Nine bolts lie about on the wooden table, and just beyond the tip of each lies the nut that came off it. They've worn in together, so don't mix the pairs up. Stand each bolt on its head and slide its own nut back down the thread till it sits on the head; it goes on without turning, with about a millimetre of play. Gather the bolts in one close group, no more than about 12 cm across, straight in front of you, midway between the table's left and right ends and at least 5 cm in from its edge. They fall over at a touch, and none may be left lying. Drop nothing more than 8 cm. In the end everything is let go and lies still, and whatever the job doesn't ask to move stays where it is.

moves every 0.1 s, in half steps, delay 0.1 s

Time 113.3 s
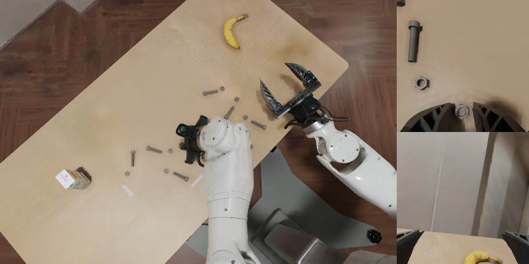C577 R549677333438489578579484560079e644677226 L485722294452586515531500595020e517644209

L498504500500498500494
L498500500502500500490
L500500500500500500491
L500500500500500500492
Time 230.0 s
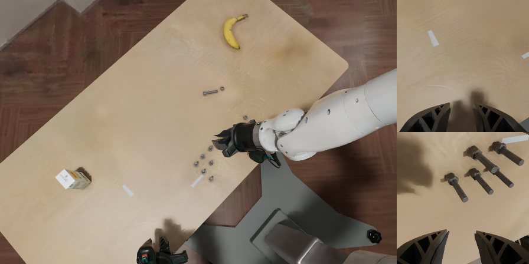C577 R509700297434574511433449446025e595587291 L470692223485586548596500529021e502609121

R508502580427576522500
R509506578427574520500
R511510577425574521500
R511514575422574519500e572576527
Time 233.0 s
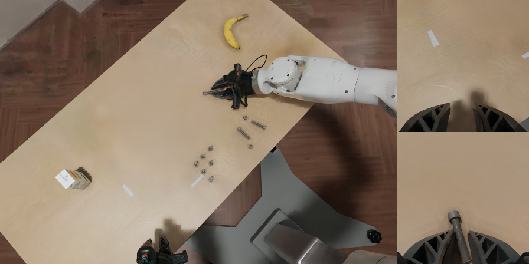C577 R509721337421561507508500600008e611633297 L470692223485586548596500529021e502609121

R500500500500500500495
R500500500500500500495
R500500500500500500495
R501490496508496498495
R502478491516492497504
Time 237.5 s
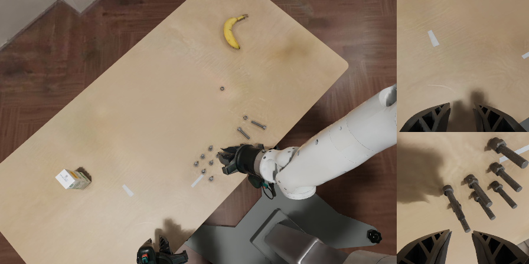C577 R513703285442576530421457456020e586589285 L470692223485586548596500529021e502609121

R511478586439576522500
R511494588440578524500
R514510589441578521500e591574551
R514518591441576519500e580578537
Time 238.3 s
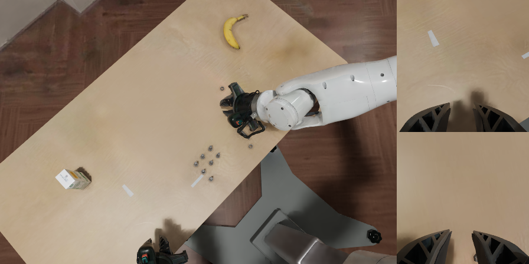C577 R517703321448582522466456583020e616610303 L470692223485586548596500529021e502609121

R514542583448578514500
R514544579450578513500
R509544559457566510500
R504542544464554506500
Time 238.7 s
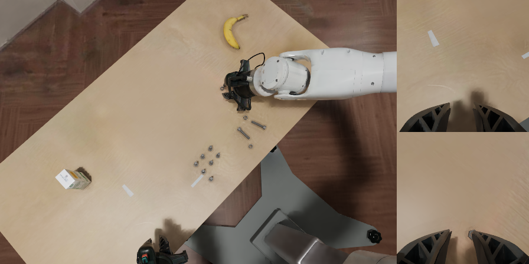C577 R518710335450585520514485598020e617620302 L470692223485586548596500529021e502609121

R497532523478532503500
R496526511488518503500e485532489
R498516498494506501500e496522493
R502510498
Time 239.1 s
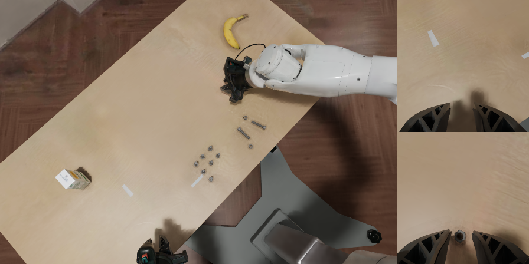C577 R518715340452586518535499594020e613626300 L470692223485586548596500529021e502609121

R502504498
hold
hold
R496508499
R494518501500498500500
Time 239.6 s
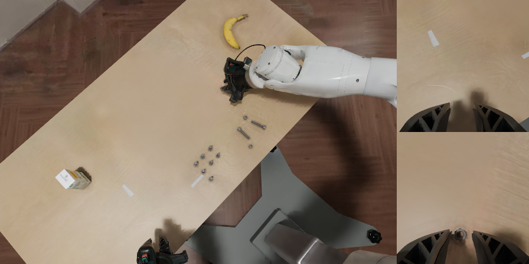C577 R518716340452586518535500594020e612627299 L470692223485586548596500529021e502609121

R492522500500496500500
R494524501500496500500
R494518501
R498514500
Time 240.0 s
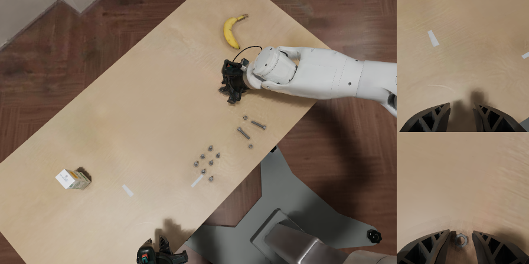C577 R517720341452586517533500595020e610629298 L470692223485586548596500529021e502609121

R498506498500498500494
R500504500500498500494
R500502500500498500490
R500500500500500500491
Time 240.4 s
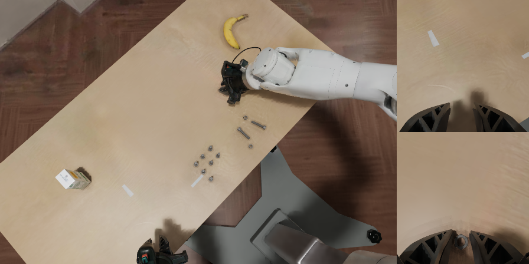C577 R517721340451586516532500595014e609630298 L470692223485586548596500529021e502609121

R500500500500500500493
R500500500500500500493
R500500498500500500495
R500500498500500500504
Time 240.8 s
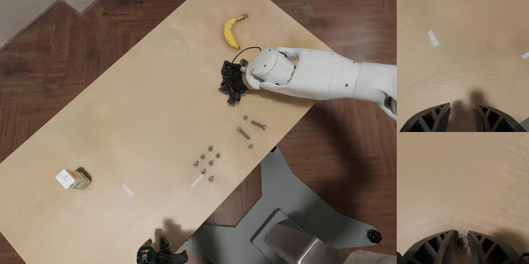C577 R517721341452586517532500595012e609629298 L470692223485586548596500529021e502609121

hold
R498486490500500502500
R498474484501498504500
R498460447503496514500
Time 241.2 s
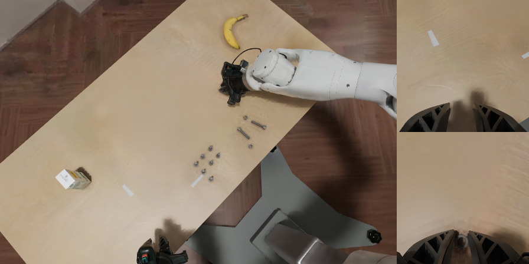C577 R516719338451585516531500595012e613629299 L470692223485586548596500529021e502609121

R501454414505496521500
R505460376501492524500
R509468367503494524500
R507474359504494526500
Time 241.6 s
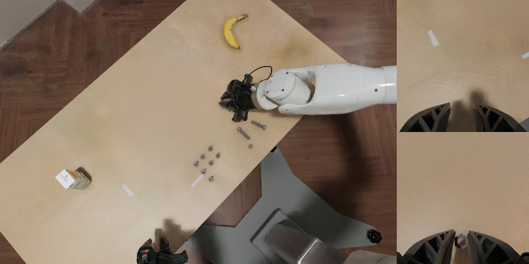C577 R516710319437575519528499596012e626629301 L470692223485586548596500529021e502609121

R507478355503492524500
R509486365503492522500
R506490372503494522500e523538485
R506498396504496518500e513538485
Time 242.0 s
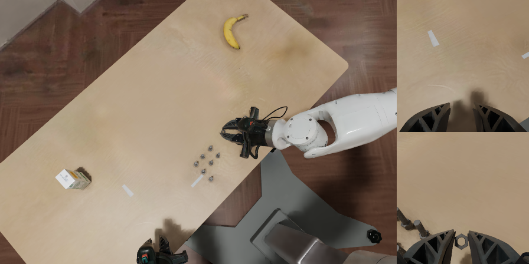C577 R516705293424562520525499597012e633633300 L470692223485586548596500529021e502609121

R503504413501496514500
R498508445500496510500
R495510466499496506500
R497506486
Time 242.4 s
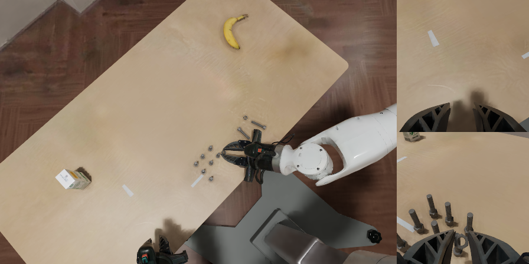C577 R515706281418555518522500598012e634638298 L470692223485586548596500529021e502609121

R499504496
hold
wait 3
R498504500
R495506503
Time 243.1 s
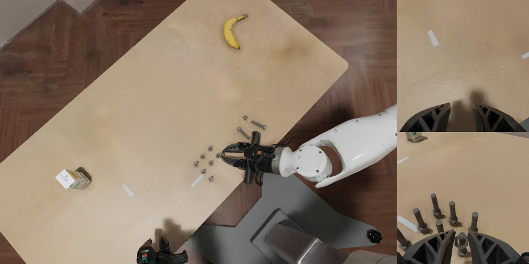C577 R515707281418555518522500598012e633638298 L470692223485586548596500529021e502609121

R493506504
R492504502
R492504500
R492504502
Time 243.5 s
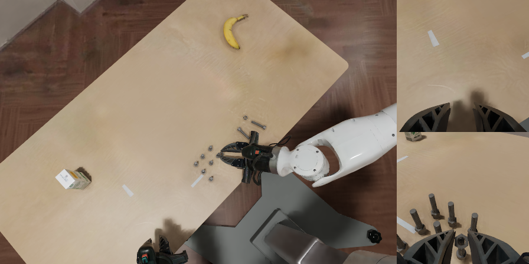C577 R514708282418555518522500598012e632639297 L470692223485586548596500529021e502609121

R494502501
R496502501
R496502501
R494502501
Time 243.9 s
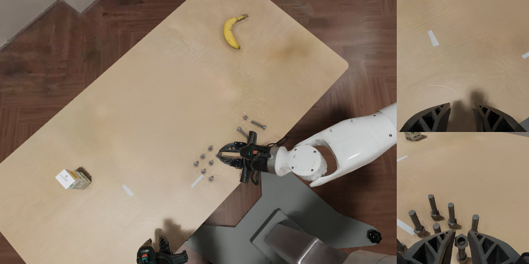C577 R513709282418555518522500598012e631639297 L470692223485586548596500529021e502609121

R494500501
R494500501
hold
hold
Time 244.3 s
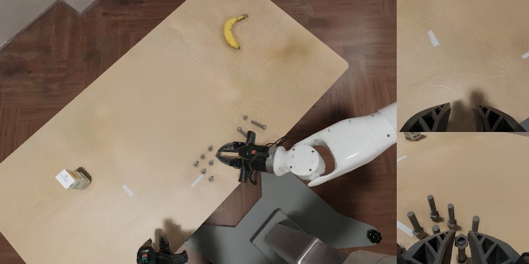C577 R512709282418555518522500598012e630639297 L470692223485586548596500529021e502609121

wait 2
R500502500
hold
R500504500498502490500
R502506500496502482500
R502506498495500470500
R502508498494498462500
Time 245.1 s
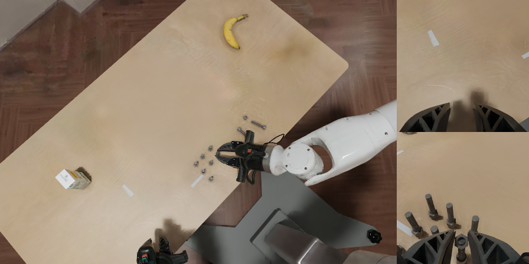C577 R512709282425564518523500597012e626638297 L470692223485586548596500529021e502609121

R500512500491498459500
R500516502491500459500
R500524502493500467500
R498528500497500476500
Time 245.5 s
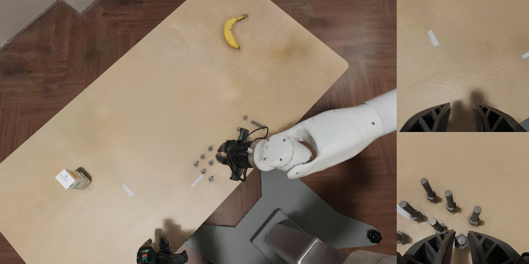C577 R513713282446584512522500597012e618636298 L470692223485586548596500529021e502609121

R494514501500500490514
R496508499500500498509
R500504502500500500505
hold
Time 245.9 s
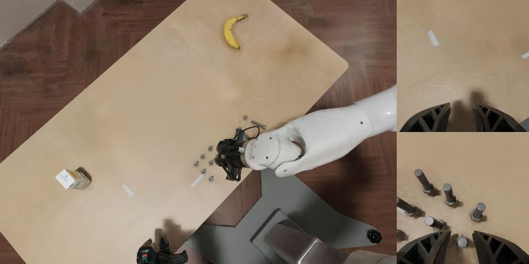C577 R512715282450586512523500597021e614636297 L470692223485586548596500529021e502609121

hold
hold
R502488500
R502472502
R518442515
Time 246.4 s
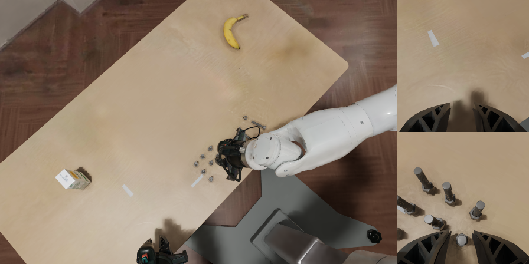C577 R512714282450586512523500597021e615635297 L470692223485586548596500529021e502609121

R533422529
R561440554498506492500
R581468568494512483500
R588496575490518475500
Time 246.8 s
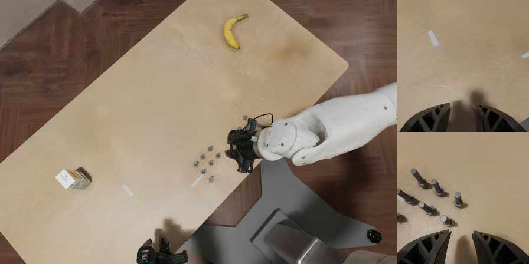C577 R524704289457590510526501597021e623629301 L470692223485586548596500529021e502609121

R583508570490520472500
R579520568492522471500
R576526565493522471500
R563536554495516479500e505480505
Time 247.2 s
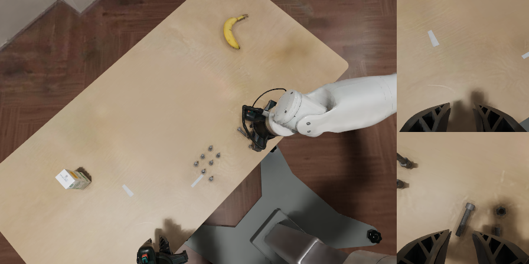C577 R541708302478597508540501592021e629625303 L470692223485586548596500529021e502609121

R549538544499510488500e507482505
R529530530501504496500
R514524515
R505514503
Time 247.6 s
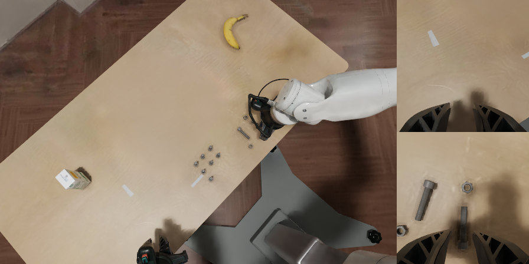C577 R547714307483598508543500590021e630623303 L470692223485586548596500529021e502609121

R504506501e496492501
Re494490501
R498496502
R496496501
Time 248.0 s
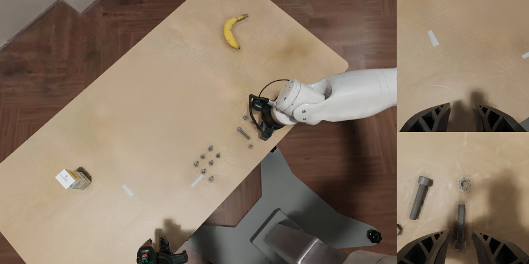C577 R548715308483598508543500590021e630623303 L470692223485586548596500529021e502609121

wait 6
R500512500
R498524500500502500500
R500532500
R500532498500502498500
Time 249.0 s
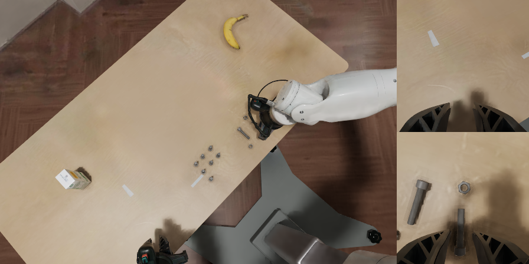C577 R547718308483598508544500590021e628623303 L470692223485586548596500529021e502609121

R502526498e484496500
R501518496e486490501
R498504502502500500494
R497500503500502502494
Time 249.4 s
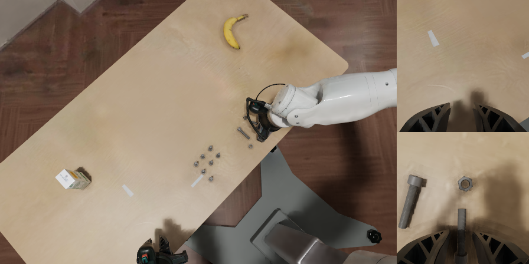C577 R547722308484598509545500589019e626623303 L470692223485586548596500529021e502609121

R500502500500502500490
R502502500500500500491
R502502500500500500493
R502502498500500500495
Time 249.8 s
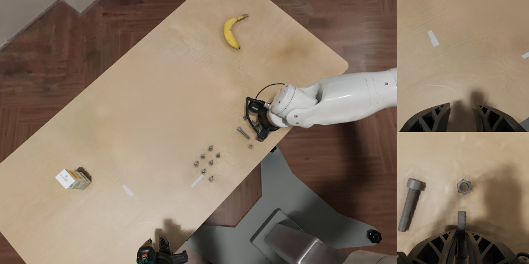C577 R547722308483598509545500589007e626623303 L470692223485586548596500529021e502609121

R502502498500500500495
R502502498500500500495
R502502498498500500504
hold
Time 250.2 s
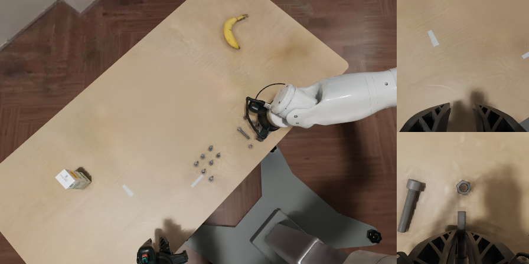C577 R547722308483598509546500589006e626623303 L470692223485586548596500529021e502609121

hold
hold
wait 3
R502490500502490498500
R502480500501480496500
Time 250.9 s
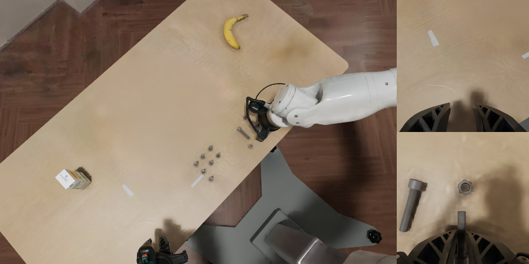C577 R547722308484598508543500590007e626623303 L470692223485586548596500529021e502609121

R496474501503452493500
R493472504506426490500
R495478503506412488500e452430505
R493482504503404487500e432408499
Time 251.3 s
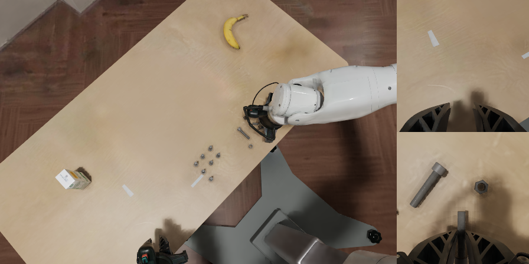C577 R548719306487599502500498600007e622617303 L470692223485586548596500529021e502609121

R493482514506392488500e426408492
R493482516504384489500e429424485
R499486515502386489500e439446483
R497490513500396492500
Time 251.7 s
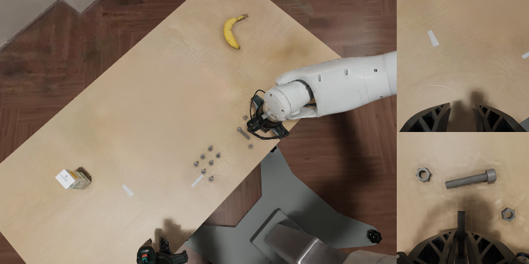C577 R547718307493600496437499578007e612605302 L470692223485586548596500529021e502609121

R495498507497400497500
R495502505493400497500
R497504505491404498500
R495506503490406500500
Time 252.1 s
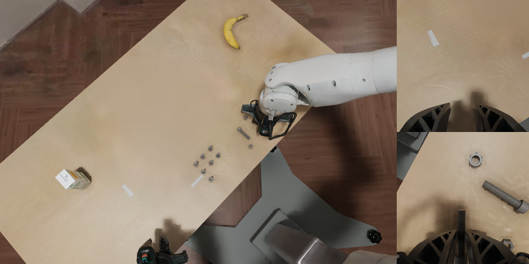C577 R547718308502599489400503506007e604603299 L470692223485586548596500529021e502609121

R498510500490420502500e487522495
R498512500492436502500e491524498
R497512497492460502500
R495510497494476501500
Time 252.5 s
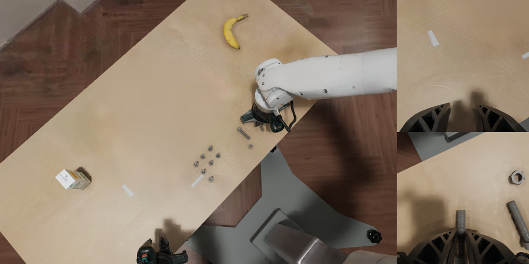C577 R547720309508599486409501459007e601606298 L470692223485586548596500529021e502609121

R495508495496488501500
R497508495
R497506497500500500516
R497502497500500500516
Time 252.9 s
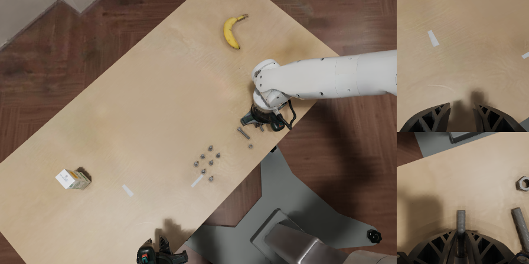C577 R547722309508598485411500455010e600607298 L470692223485586548596500529021e502609121

R495500497500500502511
R497500497
hold
hold
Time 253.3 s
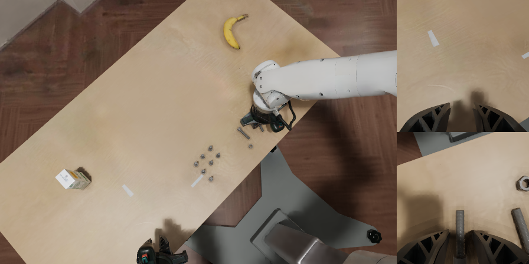C577 R547722308508599485410500455021e600607298 L470692223485586548596500529021e502609121

R498496498
R498496498
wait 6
R500486498
R501470496
R501466496510528500500
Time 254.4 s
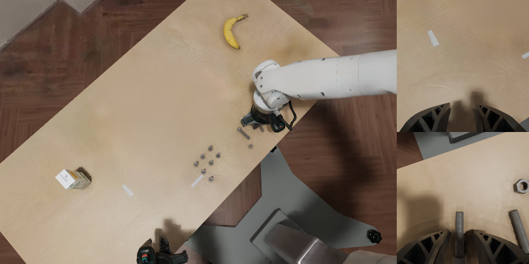C577 R547720308508599485411500455021e601606298 L470692223485586548596500529021e502609121

R503470493521556501500
R507478486526572505500
R508484488526578508500
R507488486523580513500
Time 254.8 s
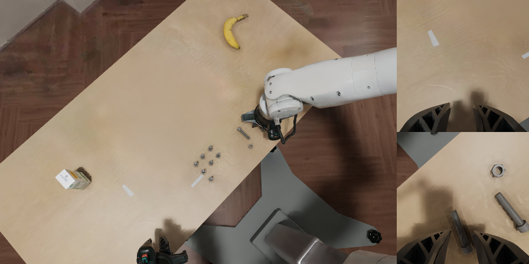C577 R547715307500600501400500504021e607600300 L470692223485586548596500529021e502609121

R505490487522580516500e540514514
R507492486518580518500e545534517
R508500482515580523500
R511502483514580528500
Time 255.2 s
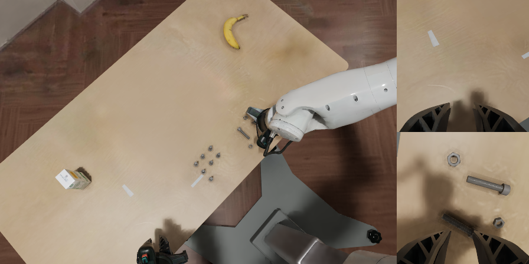C577 R547712306491597521421481559021e614603302 L470692223485586548596500529021e502609121

R512504479513580530500
R516510478510580535500
R514502491517586539500
R521500493517600547500e526566498
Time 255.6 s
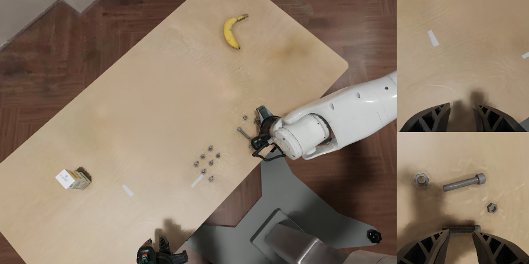C577 R545712304481593532458463583021e620612304 L470692223485586548596500529021e502609121

R533504493514612554500e525574494
R542504495514622561500e526578490
R555506498510626563500e524584487
R562514494505622567500e525584482
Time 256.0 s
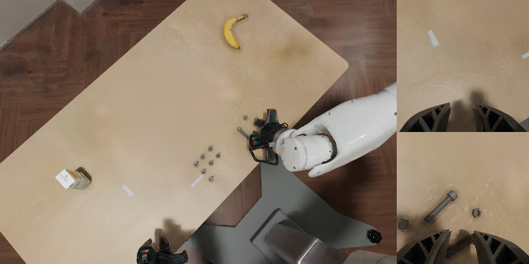C577 R543710304470581550521455587021e623622302 L470692223485586548596500529021e502609121

R556522485498602564500e520580479
R534524480496578564500
R516522482497560560500
R510524488497544550500
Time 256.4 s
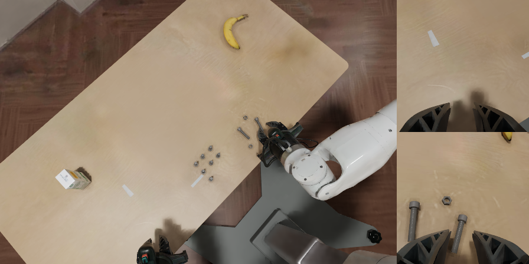C577 R549711303470567568583482553021e626635299 L470692223485586548596500529021e502609121

R506524492497534542500
R504524501499520525500
R500526502500508508500
R498516502
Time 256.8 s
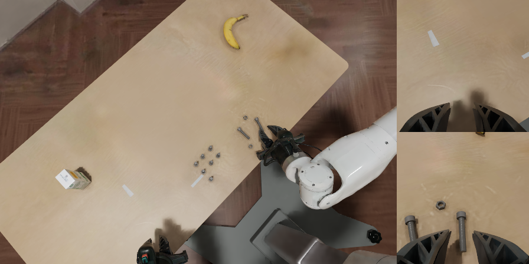C577 R549715303469561573592500540021e627641297 L470692223485586548596500529021e502609121

R500508500
hold
hold
R497510505500496500500
R495520513500494500500
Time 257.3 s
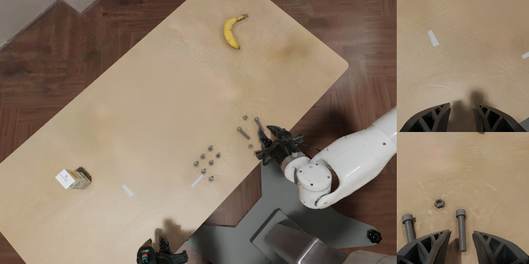C577 R548716303467561572592501540021e627641296 L470692223485586548596500529021e502609121

R500526518500494500500
R502526518500492500500
R503520512
R504514509
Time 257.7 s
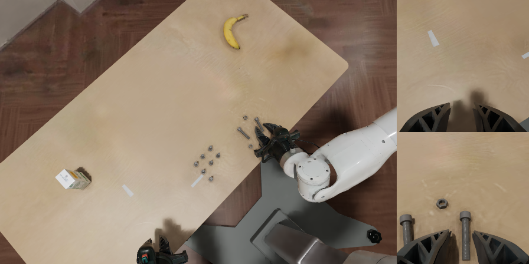C577 R548720306464560571590502545021e629642296 L470692223485586548596500529021e502609121

R503510503500498498494
R502506500500498498494
R502504502500500498489
R502504502500500498491
